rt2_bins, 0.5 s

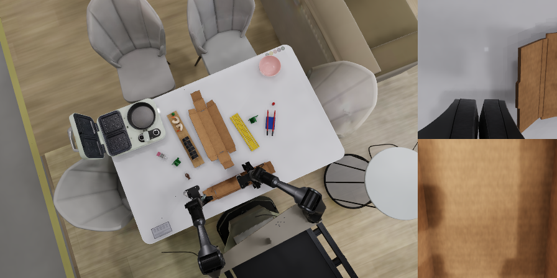R 306 -70 14, -1 8 -100, 100 0 -1, 80. L 305 242 56, 0 -10 -99, -11 -99 10, 0. Camera 401 135 1497, 13 -5 -99, -42 -91 -1

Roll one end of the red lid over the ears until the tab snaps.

0 128 128 128 128 128 128 14 128 128 114 122 131 139 255
